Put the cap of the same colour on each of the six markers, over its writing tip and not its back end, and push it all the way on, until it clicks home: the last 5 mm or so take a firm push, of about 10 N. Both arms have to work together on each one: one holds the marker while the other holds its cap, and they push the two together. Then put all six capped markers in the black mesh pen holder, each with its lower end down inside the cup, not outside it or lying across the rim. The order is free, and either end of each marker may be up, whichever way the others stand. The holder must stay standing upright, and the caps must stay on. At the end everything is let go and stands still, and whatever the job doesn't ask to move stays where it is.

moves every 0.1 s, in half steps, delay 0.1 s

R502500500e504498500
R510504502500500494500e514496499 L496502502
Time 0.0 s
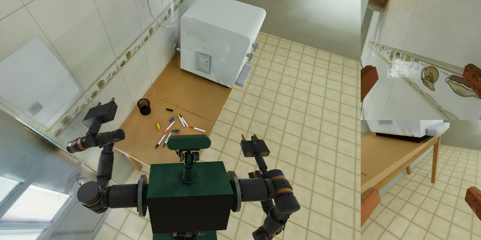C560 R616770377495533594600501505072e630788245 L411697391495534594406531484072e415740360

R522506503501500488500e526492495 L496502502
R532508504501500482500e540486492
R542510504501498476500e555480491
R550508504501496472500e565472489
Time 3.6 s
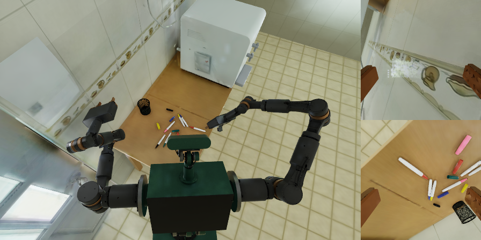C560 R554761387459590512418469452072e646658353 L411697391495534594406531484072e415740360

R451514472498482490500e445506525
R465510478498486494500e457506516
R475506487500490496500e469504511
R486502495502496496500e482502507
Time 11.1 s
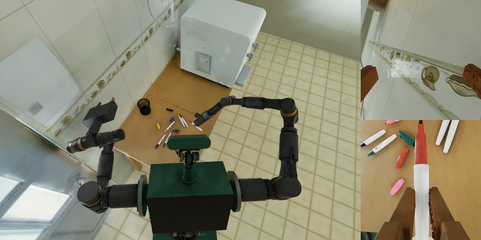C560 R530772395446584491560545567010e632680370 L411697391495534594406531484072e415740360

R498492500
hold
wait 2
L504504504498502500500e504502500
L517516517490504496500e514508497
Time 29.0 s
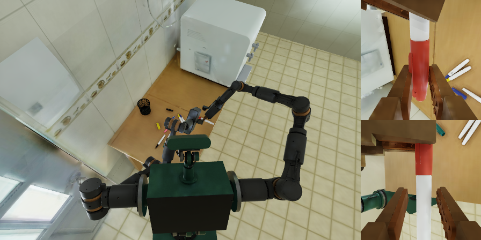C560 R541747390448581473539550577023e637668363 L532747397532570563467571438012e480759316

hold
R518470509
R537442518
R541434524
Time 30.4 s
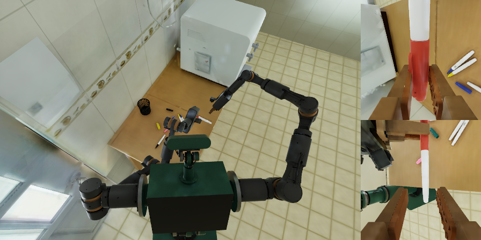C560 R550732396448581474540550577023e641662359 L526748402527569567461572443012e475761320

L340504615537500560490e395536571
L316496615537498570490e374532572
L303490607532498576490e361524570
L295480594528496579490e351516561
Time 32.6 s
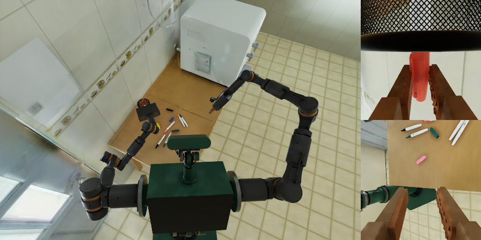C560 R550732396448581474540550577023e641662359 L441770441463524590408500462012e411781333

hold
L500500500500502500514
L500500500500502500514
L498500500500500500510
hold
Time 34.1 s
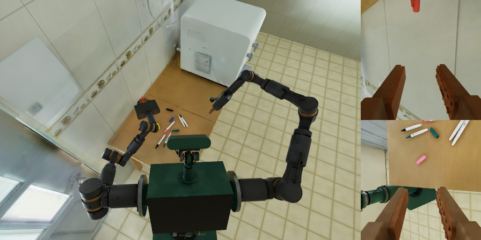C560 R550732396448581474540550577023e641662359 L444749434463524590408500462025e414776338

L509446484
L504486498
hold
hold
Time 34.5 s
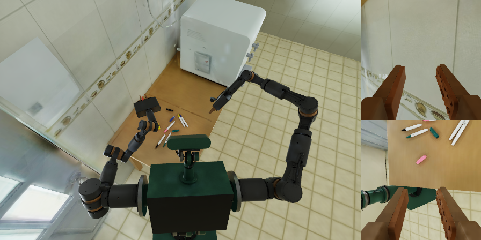C560 R550732396448581474540550577023e640662359 L446738431464523590407501463025e417772342

hold
R498508504502498498500e494502504
R485534513510488494500e473512517
R467566526523472489500e444526531
R448594536531460485500e416540544
R430610541535448484500e394554547
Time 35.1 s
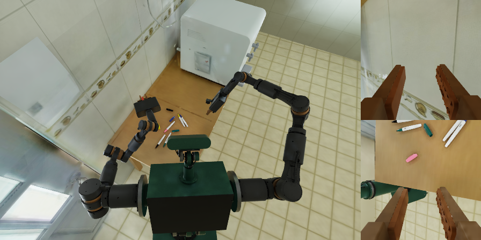C560 R546743400457587478530537588023e632666363 L446738431464523590407501463025e417772342

R414622538539440484500e376568544
R394624531541434486500e366576534
R383620521541428486500e359584521
R372612506537426488500e358586505
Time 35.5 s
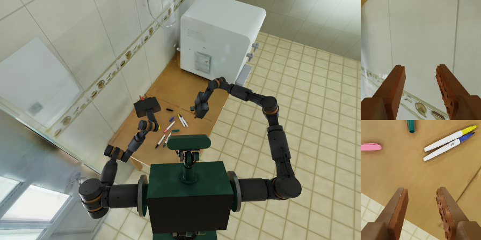C560 R527768409476597491487506599023e606680371 L446738431464523590407501463025e417772342

R368598494535430490500e362582490
R371582480530436491500e377574476
R383562470524442495500e395562469
R401548469522452497500e417548468
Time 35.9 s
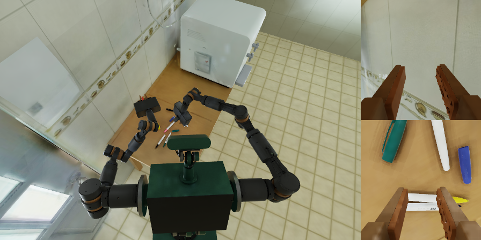C560 R504786409484599505444487582023e581695370 L446738431464523590407501463025e417772342

R425532472516466497500e437534471
R457516482508480498500e463520482
R482504491502494500500e486506493
hold
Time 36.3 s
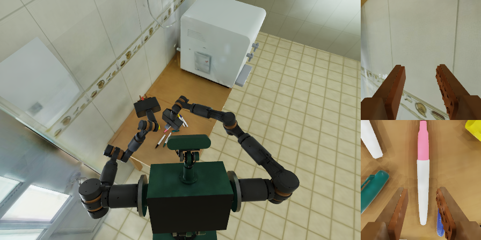C560 R488793404483598513423479561023e567703364 L446738431464523590407501463025e417772342

hold
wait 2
R498512502e494508498
R492530504e486524493
R492534502e484526491
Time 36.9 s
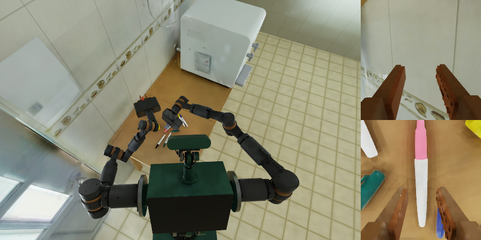C560 R487795405484598513424479561023e567704364 L446738431464523590407501463025e417772342

R496516500e494512496
R500502500
hold
hold
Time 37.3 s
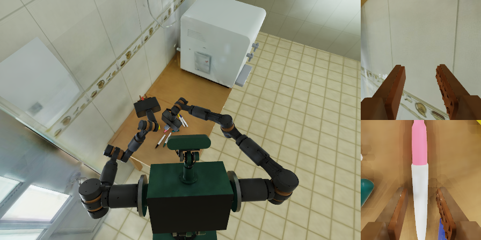C560 R486798405483598513424479561023e565707363 L446738431464523590407501463025e417772342

hold
hold
R500502500500498500476
R500504500500500500476
R500502500500500500485
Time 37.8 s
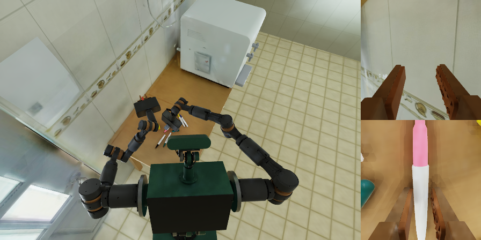C560 R486799405483598513423479561012e565707363 L446738431464523590407501463025e417772342

R500500500500500500490
R500500500500500500490
R500502500500500500490
R500476500
R500450500
R500464502492546506490e496458494
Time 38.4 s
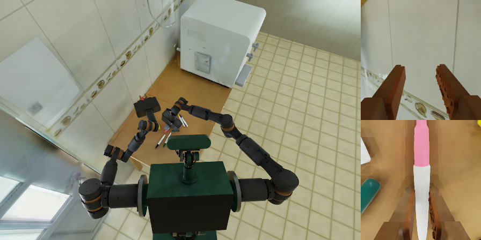C560 R487798404484598512423480561011e565707363 L446738431464523590407501463025e417772342

R500490502485592513490e490470490
R506500506485602511490
R504502502483600511490
R500500502483600513490
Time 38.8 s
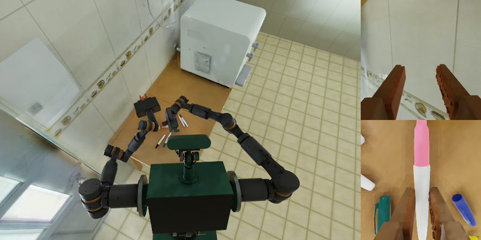C560 R486793404483598512480485597011e565700362 L446738431464523590407501463025e417772342

R502500502483602513490
R528472495477558515490
R557446489475514521490
R570434491473508523490
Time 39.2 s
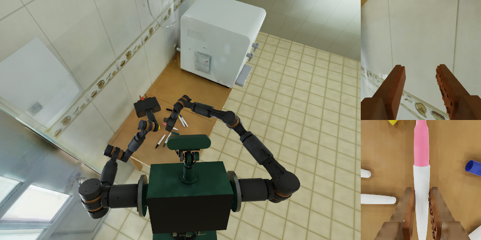C560 R488792402481598508534499594010e568698364 L446738431464523590407501463025e417772342

R570436493473508523490
R567436489473506525490
R568436491473508525490e611468515
R566438491473508523490e602468507
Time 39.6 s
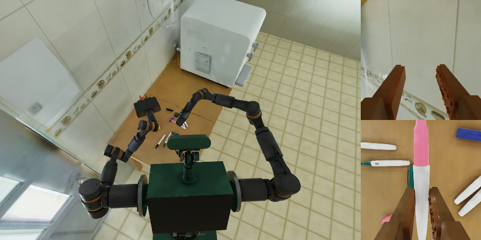C560 R504776400461591487537528589010e598691373 L446738431464523590407501463025e417772342

R570438491475506521490
R569436489473508523490
R567436489473508525490
R567436489473506525490e589492488
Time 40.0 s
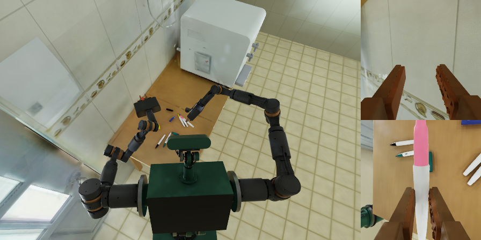C560 R516763397447581474535548580010e617687374 L446738431464523590407501463025e417772342

R567436489473506523490e579486484
R542470498485506511490
R512492501
hold
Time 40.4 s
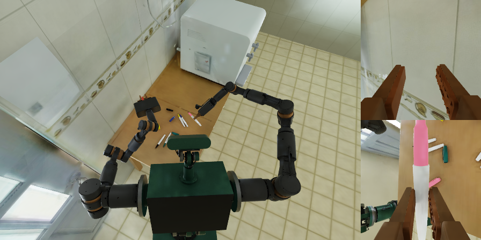C560 R528752395435567464530566569010e633687372 L446738431464523590407501463025e417772342

hold
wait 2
L510518498492500496500e512500499
L540566496471500489500e546500496
L585626480445504479500e589500488
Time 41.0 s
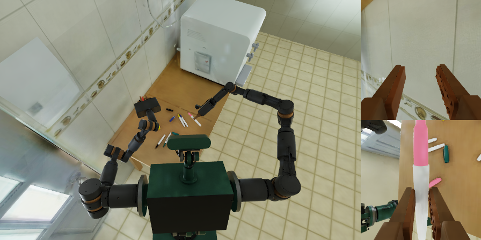C560 R528751395435566464529567569010e633687372 L447743430464529588408501462025e421772342

L633668444425510472500e617500475
L677680394409518472500e638492462
L708666342401526473500e644482451
L705630307405532478500e633476444
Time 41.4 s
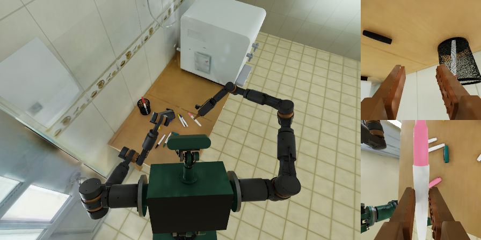C560 R528751395435566464529567569010e633687372 L472774418477574563405498469025e441771337

L682584296415534482500e615472441
L639544322433530485500e586474450
L579518386458520492500e550484468
L532504455484508497500e521492487
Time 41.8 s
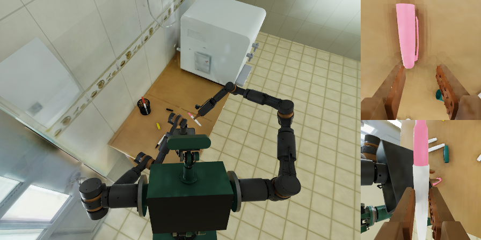C560 R528751395435566464529567569010e633687372 L511794377499600508400500494025e466766326

L506500492
hold
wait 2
L500510500e498506496
L498528502e492514490
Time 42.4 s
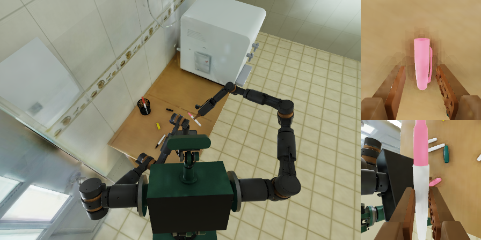C560 R528751395434566464529567569010e633687372 L514795371500600501400500497025e469765324

L496532500e492516490
L496516498e494510494
L498504500
hold
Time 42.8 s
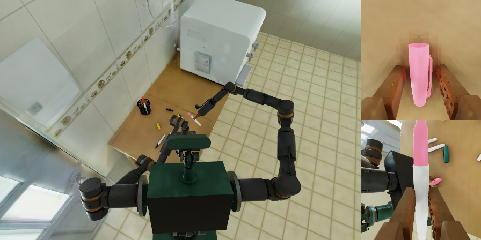C560 R528751395434566464529567569010e633687372 L514800371500600500400500497025e468767323

hold
hold
L500500500500500500475
L500500500500500500475
L500500500500500500484
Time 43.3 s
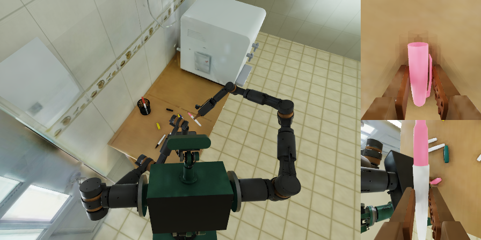C560 R528751395434566464529567569010e633687372 L514800371500600500400500497014e468767323

L500500500500500500489
L500500500500500500489
L500500500500500500489
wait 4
L500476500
L500452500
L499446520511494488490
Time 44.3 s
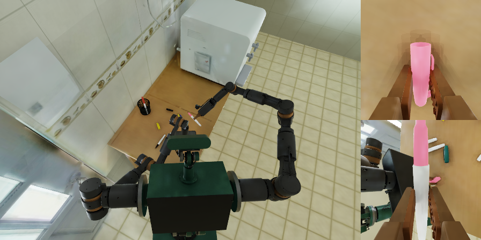C560 R528751395434566464529567569010e633687372 L513798372500600500400500497012e468767323

L500450534519486479490
L498454538521484477490
L500452538521484477490
L498454536519484479490
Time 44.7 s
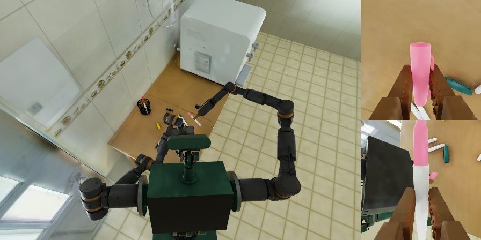C560 R528751395434566464529567569010e633687372 L514785378514598514402515490012e467767324

L498454538519486479490
L498452538519486477490
L498454536519484477490
L498454538521484477490
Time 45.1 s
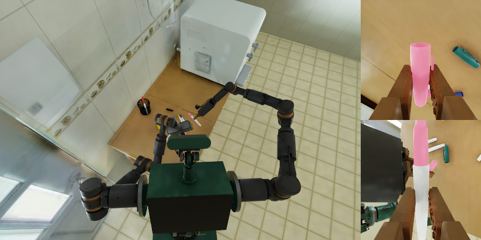C560 R528751395434566464529567569010e633687372 L514775387528591531408534483012e466768323

L498454536519486477490
L496454536519486477490
L496452538519484477490
L498454536519484477490
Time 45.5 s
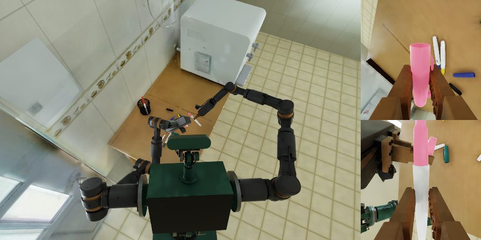C560 R528751395434566464529567569010e633687372 L514765394538580546416551480012e465770321

L498452536519484477490
L498454536519486479490
L498452538521486479490
L496452538519484477490
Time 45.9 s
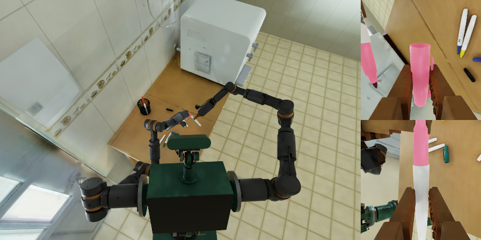C560 R528751395434566464529567569010e633687372 L513753403545562564431570481012e465773318

L496456534519486477490
L499468524515490483490
L499484514506494490490
L500492508
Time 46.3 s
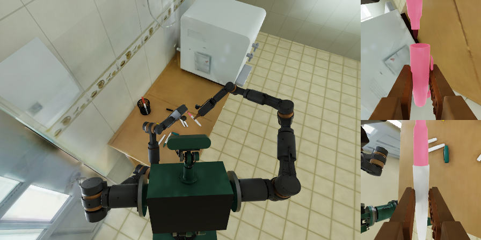C560 R528751395434566464529567569010e633687372 L513744410547547575444581484012e465775315

hold
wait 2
L500502498
R500498498 L502502496
R498498498e488476495 L504502496
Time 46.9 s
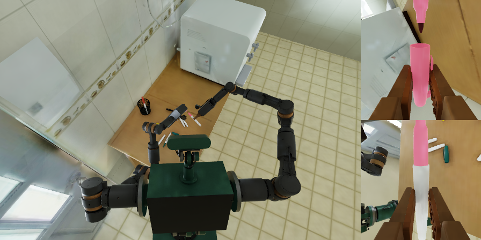C560 R528751395434566464529567569010e633687372 L513744410546546576445582484012e465775314

R498498498e484468493 L504502496
hold
hold
hold
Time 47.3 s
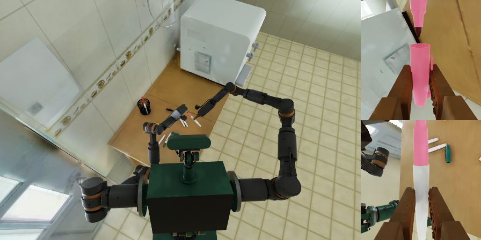C560 R528751394434566463529567568010e631683371 L513744410546546575445582484012e465775314

hold
L502500498
L504502498
L506504494
Re488482495 L508504490
Re486480495 L510504490
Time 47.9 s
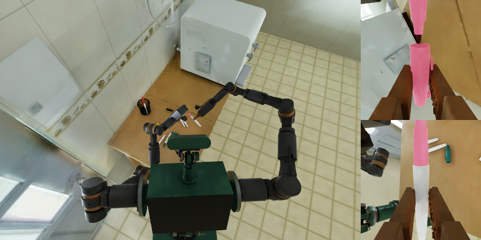C560 R528751394434566463529567568010e631683371 L514745409546546576445582484012e465775313

L508504492
L508504494
L506504494
L506504494
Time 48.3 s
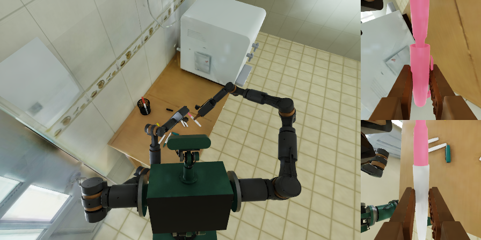C560 R528751394434566463529567568010e630681371 L515746408546546576445582484012e466776311

R498500502 L504504494
R496498504e486488499 L504502494
R496498504e484488497 L504502496
R496500504 L504502496
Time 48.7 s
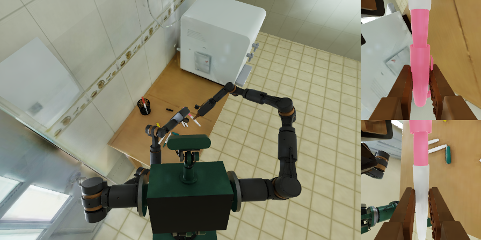C560 R527751394434566463529567568010e629680371 L516746407546546576445582484012e466776310

R496498504 L504502496
R496498504 L504502496
R496500504 L504502496
R496498502 L504502496
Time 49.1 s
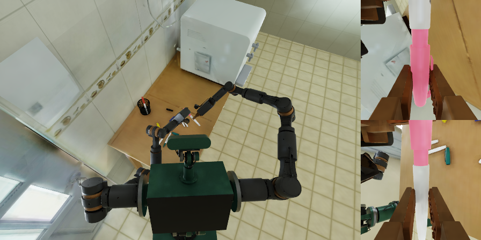C560 R526751395434566463529567568010e627680371 L517747406546546576445582484012e467776310

R496498502 L504502496
R496498504 L504502498
R496498504 L504502498
R496498504 L504502496
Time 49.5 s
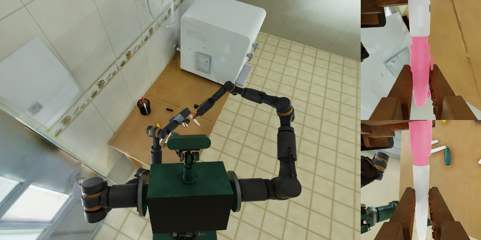C560 R526751396435566463529567568010e626680371 L517747406546546576445582484012e467776309

R496498504 L504502496
R496498504 L504500496
R496498502 L504500496
hold
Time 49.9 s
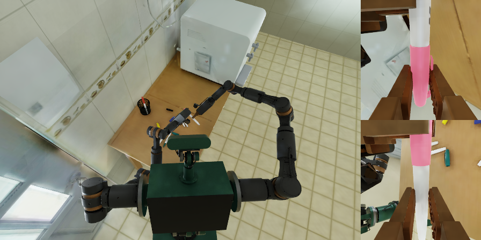C560 R525750396435566463529567569010e626679371 L518747406546546576445582484012e467777308

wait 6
R498500502500500500514
R498500502500500500514
R498500500500500500509 L502500498
hold
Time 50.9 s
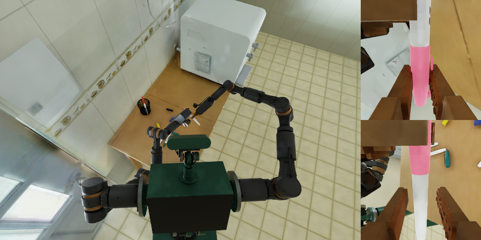C560 R525750396435566463529567569023e625679371 L518746405546545576445582484012e467777308

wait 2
R523476513
R547454526
R554446535
R551448530
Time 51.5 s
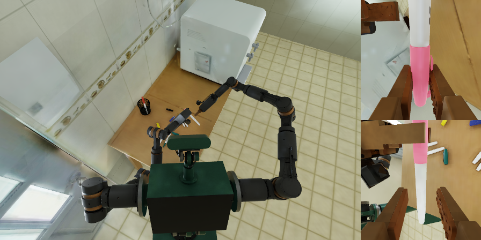C560 R529746399435566463529567568023e627678370 L518746405546545576445582484012e467777308

R527470519533470518500
R508492506562438535500
R502498500537462520500
R500500500506494504500e496494498
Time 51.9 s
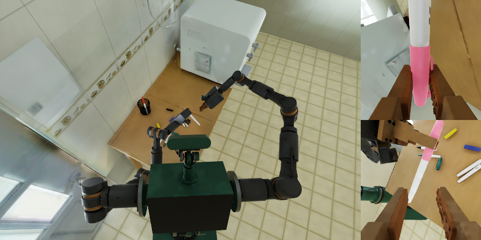C560 R536738403434566464502549587023e631677369 L518746405546545576445582484012e467777308

hold
hold
hold
hold
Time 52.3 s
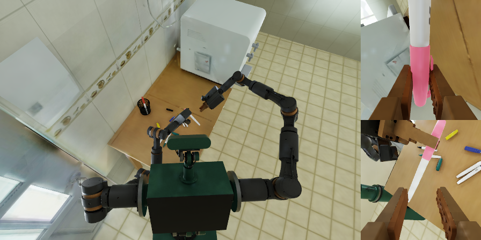C560 R536738403434566463499548588023e630677369 L518746405546545576445582484012e466777309

L490504508504498508490e492502510
L456514532511494527490e460510538
L409518566522490551490e422512574
L359512593527484569490e389506599
L315494611528476581490e365492614
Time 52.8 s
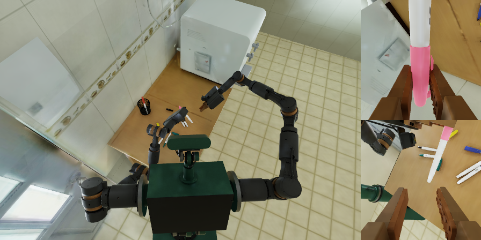C560 R536738403434566463499548588023e630677369 L509749412534547581430571488012e459778316

L280466616530468584490e349474613
L265442605526462577490e347458601
L274430581521462567490e362448580
L319430554516468551490e391452555
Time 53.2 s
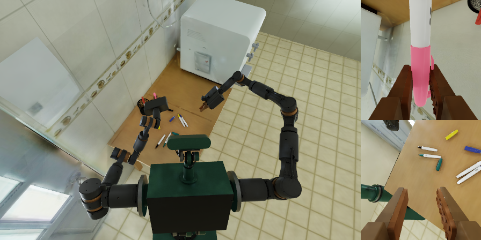C560 R536738403434566463499548588023e630677369 L466745434487536592405522478012e429774339

L387450529509478530490e434466531
L455480510504492510490e475486511
L492496502
hold
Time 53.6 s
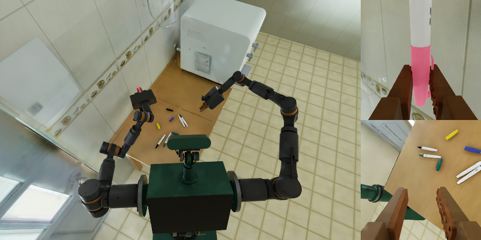C560 R536738403434566463499548588023e630677369 L439735442464524590407501463012e413767346

hold
hold
L500540502e497518484
L498636504500496500490e485560445
L498708492e478586415
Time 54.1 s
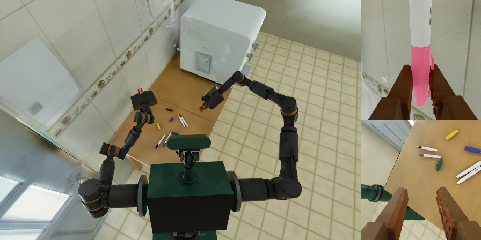C560 R536738403434566463499548588023e630677369 L440742443464522591407501463012e412770343

L503684480e480570421
L501580488e492528466
L500516496
hold
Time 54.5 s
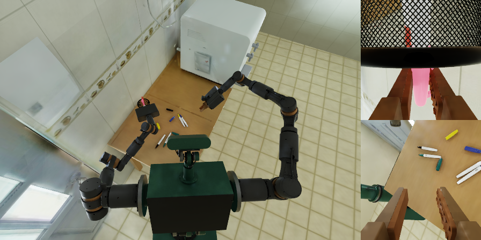C560 R536738403434566463499548588023e630677369 L440771440463524590408500462012e409782332

hold
hold
L500500500500502500515
L500500500500502500515
L500500500500500500510
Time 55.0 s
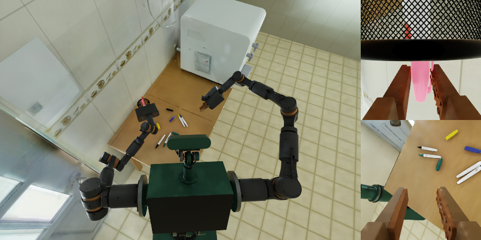C560 R536738403434566463499548588023e630677369 L440770441463524590407500462016e409782332

hold
hold
hold
hold
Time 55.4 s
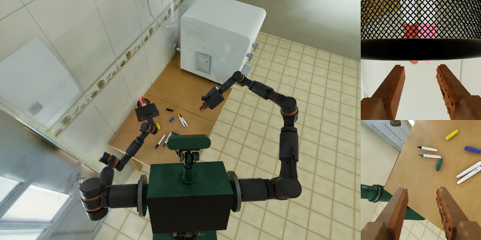C560 R536738403434566463499548588023e630677369 L440770441463524590407500462026e409781332

hold
L505460486
L511420473
L515402471
L515404471
L515404471
